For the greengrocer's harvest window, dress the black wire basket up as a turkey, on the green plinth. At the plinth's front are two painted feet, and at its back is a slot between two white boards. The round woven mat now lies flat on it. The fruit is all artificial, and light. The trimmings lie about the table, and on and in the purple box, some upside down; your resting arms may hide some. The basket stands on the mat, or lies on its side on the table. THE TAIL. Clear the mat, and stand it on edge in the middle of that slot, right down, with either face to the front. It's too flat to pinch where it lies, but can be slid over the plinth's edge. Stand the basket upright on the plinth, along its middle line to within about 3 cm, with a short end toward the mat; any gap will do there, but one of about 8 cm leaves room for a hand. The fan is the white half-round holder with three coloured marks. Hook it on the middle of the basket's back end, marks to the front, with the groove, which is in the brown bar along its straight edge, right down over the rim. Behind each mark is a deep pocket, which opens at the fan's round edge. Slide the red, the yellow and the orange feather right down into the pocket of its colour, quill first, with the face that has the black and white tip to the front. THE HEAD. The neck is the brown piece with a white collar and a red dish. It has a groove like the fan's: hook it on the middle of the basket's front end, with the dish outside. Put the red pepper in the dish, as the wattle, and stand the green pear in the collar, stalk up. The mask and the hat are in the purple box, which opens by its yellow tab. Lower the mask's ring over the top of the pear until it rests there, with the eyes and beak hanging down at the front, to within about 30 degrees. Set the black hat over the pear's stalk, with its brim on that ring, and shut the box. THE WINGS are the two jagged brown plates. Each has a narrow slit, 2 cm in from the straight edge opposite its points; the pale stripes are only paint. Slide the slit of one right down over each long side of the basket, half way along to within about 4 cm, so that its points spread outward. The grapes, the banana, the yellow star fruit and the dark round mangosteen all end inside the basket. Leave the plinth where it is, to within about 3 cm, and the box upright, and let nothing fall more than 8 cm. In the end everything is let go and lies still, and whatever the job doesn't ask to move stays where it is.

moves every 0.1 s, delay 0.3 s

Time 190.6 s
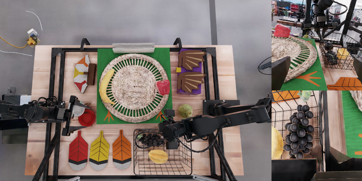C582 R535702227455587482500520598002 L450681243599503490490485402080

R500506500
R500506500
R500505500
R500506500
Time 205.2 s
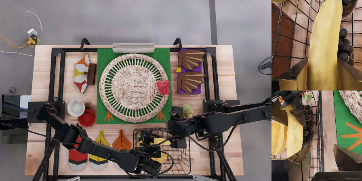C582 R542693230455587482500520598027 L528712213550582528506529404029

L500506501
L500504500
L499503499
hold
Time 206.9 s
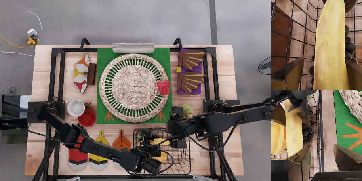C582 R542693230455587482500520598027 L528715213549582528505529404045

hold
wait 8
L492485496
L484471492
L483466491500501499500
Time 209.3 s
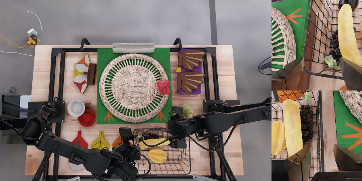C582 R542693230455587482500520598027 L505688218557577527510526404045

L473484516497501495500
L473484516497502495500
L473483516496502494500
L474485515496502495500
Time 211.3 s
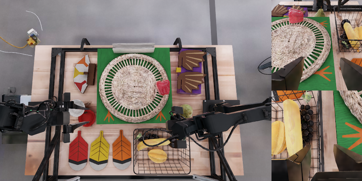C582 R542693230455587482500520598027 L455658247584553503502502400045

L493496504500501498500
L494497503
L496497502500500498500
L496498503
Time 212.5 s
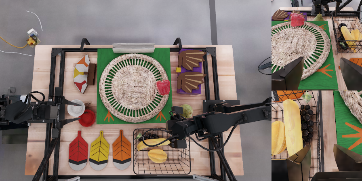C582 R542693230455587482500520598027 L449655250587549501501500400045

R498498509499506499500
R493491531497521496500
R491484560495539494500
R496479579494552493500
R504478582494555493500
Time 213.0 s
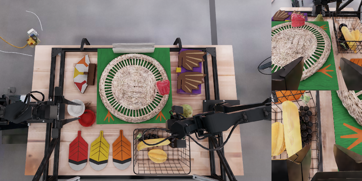C582 R541691234454588485511522597027 L449655250587549501501500400045

R511480571494548495500
R511487546496532497500
R506495520499513499500
R501499504
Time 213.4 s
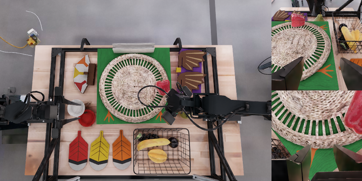C582 R541683265461591511574524563027 L449655250587549501501500400045

hold
hold
hold
hold
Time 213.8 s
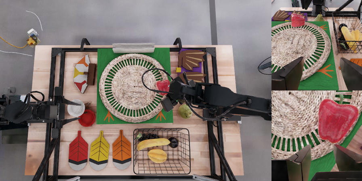C582 R542682270463592514580524554027 L449655250587549501501500400045

R500502507499506498500
R498505523498520497500
R498507536498530496500
R499506532498527497500
R499502516499513498500
R499500503
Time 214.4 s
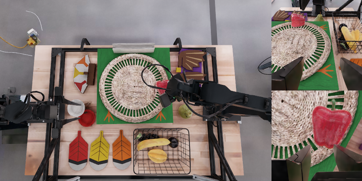C582 R542683275468593518589522540027 L449655250587549501501500400045

hold
hold
hold
R499503501501500501540
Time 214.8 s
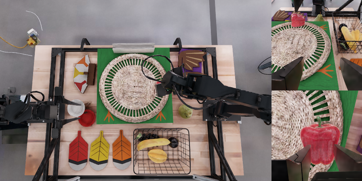C582 R542684281475594523595520523027 L449655250587549501501500400045

R498506502501500501540
R498508501501500500540
R498508502501500500522
R498509502501500500510
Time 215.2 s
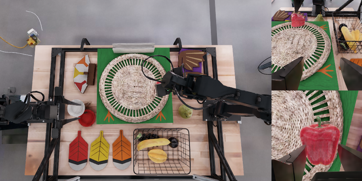C582 R541685281474594523595520524048 L449655250587549501501500400045

R497509503
R497507502
R498507502
R498507502
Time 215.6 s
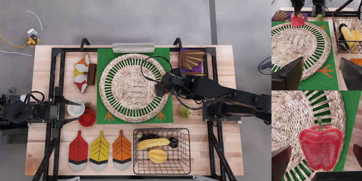C582 R540688282474593525595520524079 L449655250587549501501500400045

R498507502
R498506501
R498506501
R498506501
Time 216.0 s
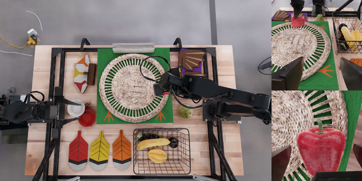C582 R540691283474593525595520524079 L449655250587549501501500400045

R499504501
R499504501
R498504500
R499504501
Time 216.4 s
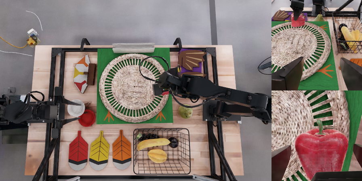C582 R539693284474593525595520524079 L449655250587549501501500400045

R499505501
R499506501
R498505501
R498504501
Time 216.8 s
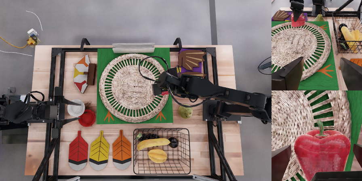C582 R539694284474593525595520524079 L449655250587549501501500400045

R499504501
R499504500
R500503500
hold
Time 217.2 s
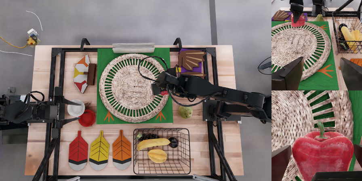C582 R538696285474593525595520524079 L449655250587549501501500400045

hold
hold
R500500499500499500460
R499500500500499500460
R500500500500500500460
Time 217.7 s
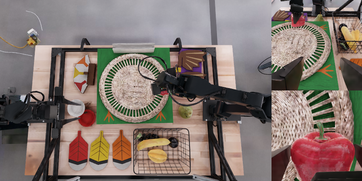C582 R538697285474593525595520524079 L449655250587549501501500400045

R500500499500500500460
R500500499500500500460
R500500500500500500460
hold
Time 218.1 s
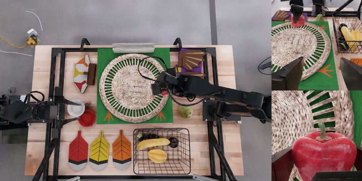C582 R538697285474593525595520525065 L449655250587549501501500400045

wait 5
R500490500
R500471500
R501465499
R501479500
R501495500
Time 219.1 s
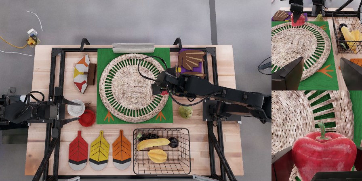C582 R538692285474593525595520525065 L449654250587549501501500400045

hold
hold
hold
hold
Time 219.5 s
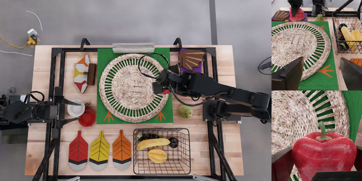C582 R538687285474593525595520525065 L449655250587549501501500400045

R499499497
R498499490500497501490
R496499479500494501490
R497498469500491500490
R498497458499489501490
R500498450499487501490
R503498444499485501490
R508497440499483501490
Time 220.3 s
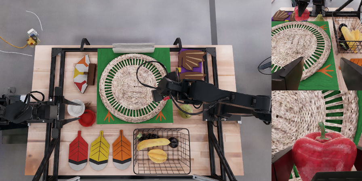C582 R537686275471593522592521533065 L449655250587549501501500400045

R515497438499482501490
R520498437499481502490
R526499438499480501490
R532498441498479501490
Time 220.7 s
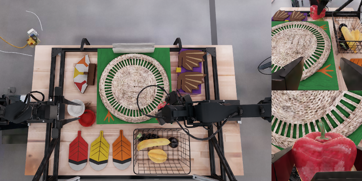C582 R539685252465593514582523552065 L449655250587549501501500400045

R537499445498479501490
R541500450498479501490
R544501456498479501490
R545501463498480501490
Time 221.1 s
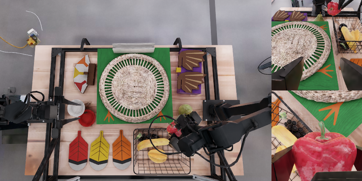C582 R552684225461592499561526575065 L449655250587549501501500400045

R543501469498481500490
R542502475499482500490
R539501481499484500490
R536502485499486500490
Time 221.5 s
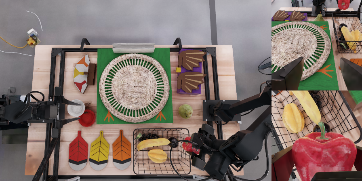C582 R569684210462591486537529588065 L449655250587549501501500400045

R530502490498488500490
R524502493499490500490
R517502496500493500490
R510500498499496500490
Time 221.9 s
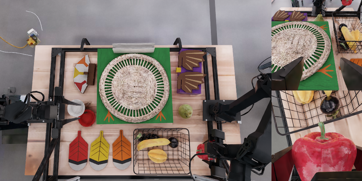C582 R582684204465591478521531593065 L449655250587549501501500400045

R504500499
hold
hold
hold
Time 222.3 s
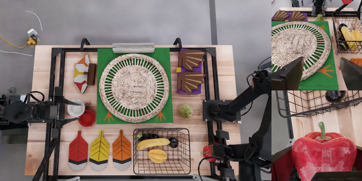C582 R588685203467591474513532594065 L449655250587549501501500400045

hold
R497509498502503499490
R490532491504512497490
R484560490506522496490
R483575495507528496490
R487571505508526497490
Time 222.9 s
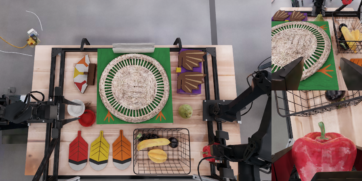C582 R588688202467591476515530594065 L449655250587549501501500400045

R492548508505518499490
R497521504502508500490
R499504501
hold
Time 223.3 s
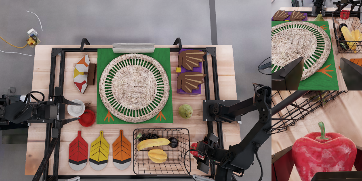C582 R582713201466594496548521585065 L449655250587549501501500400045

hold
hold
R500502499
R500505500
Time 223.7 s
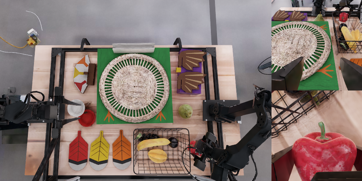C582 R582717202466594499551520584065 L449655250587549501501500400045

R500506501
R500505501
R500505500
R500505500
R500504500
R501504500
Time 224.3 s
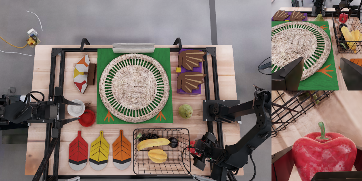C582 R582719202466594499551520584065 L449655250587549501501500400045

R500504500
R500505500
R500505500
R500506501
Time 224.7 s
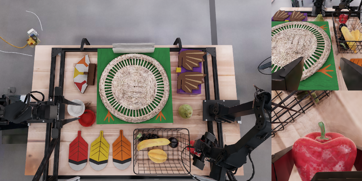C582 R582720202466594499551520584065 L449655250587549501501500400045

R500506501
R501503500
R501501500
hold
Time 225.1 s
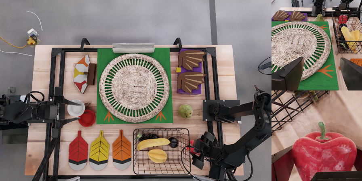C582 R582722202466594499551520584065 L449655250587549501501500400045

hold
hold
R500500500500500500516
R500500500500500500516
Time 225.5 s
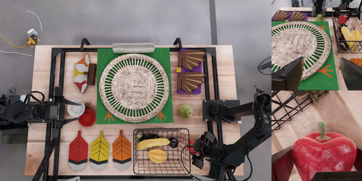C582 R582722202466594499551520584065 L449655250587549501501500400045

R500501501500500500514
hold
hold
hold
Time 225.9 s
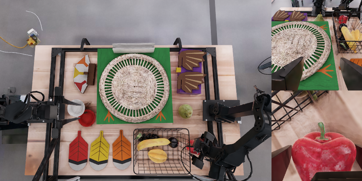C582 R582723202466594499551520584079 L449655250587549501501500400045

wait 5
R502494500 L499503502498499499500
R504488500 L499505504496498499500
R506486501 L499507504495498499500
R505486501 L499507504495499500500
R505486501 L499507504495499500500
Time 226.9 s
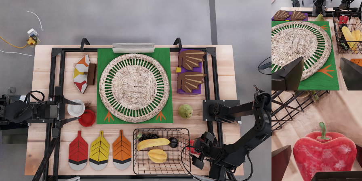C582 R583720202465594498550521584079 L449656251587548501502499400045

R505488501 L499505504495499500500
R504488501 L499505504495498499500
R504487502501499499500 L499506505495498500500
R504485503 L499507504494498500500
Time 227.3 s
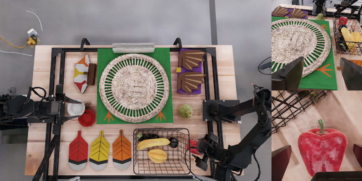C582 R584716202466594498551520584079 L448658252588548499504492400045

R504485504501498500500 L499507505494498499500
R504486503 L499507505494499499500
R503486503501498500500 L499506505494499500500
R502489502 L500505503496499500500
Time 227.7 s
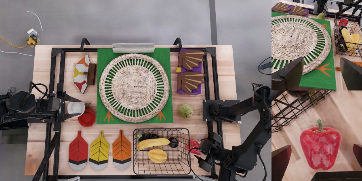C582 R586709203466594499550519585079 L448661254588547498507483402045

R500490505501498499500 L499504502496499499500
R498490508501496499500 L499506503496498500500
R497489510502495499500 L499506505495498500500
R497489510502495499500 L499506504495499500500
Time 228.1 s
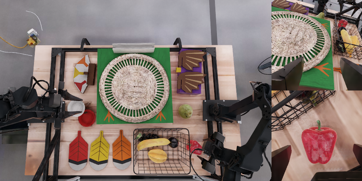C582 R587705204466594499548518586079 L448663256588547497508478403045

R497489510502496499500 L499506504495499500500
R497490510502496499500 L499506503495499500500
R498490510502496499500 L499506504495498500500
R498491509501496499500 L500505503496499499500
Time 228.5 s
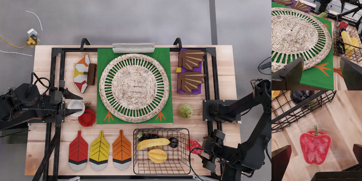C582 R585701208468595499543516589079 L447665258589546496511471405045

R497492510501496499500 L499504503496499499500
R495493511502497499500 L499506504495499500500
R495493512502497499500 L499505504495498500500
R495493512502496499500 L499505504495498500500
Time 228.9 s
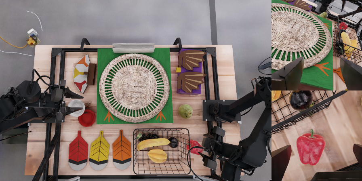C582 R584696212470595499538513592079 L447667259589545495512464407045

R495493512502496499500 L499506504495498499500
R494492512502497499500 L499506504495499499500
R495493512502497499500 L499506504495499500500
R496494511502497499500 L499504503496499500500
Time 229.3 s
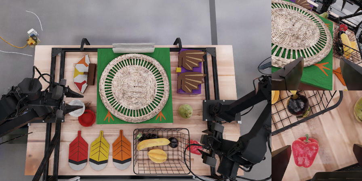C582 R582694216471596500535510593079 L446669261590544494514459410045

R495495511502497499500 L499505503496498500500
R495495512502497499500 L499506504496498500500
R494496513502497499500 L499506504495498500500
R494496513501497499500 L500505504495499499500
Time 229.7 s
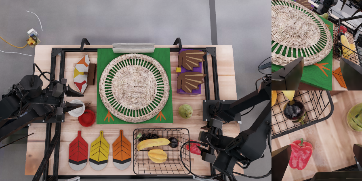C582 R580691220473596501531508595079 L446671262590543493515454413045

R494496513501498499500 L500506504495499499500
R495496513502498499500 L499506504495499500500
R494496513502498499500 L499506504495498500500
R495497512502497498500 L499504504496499499500
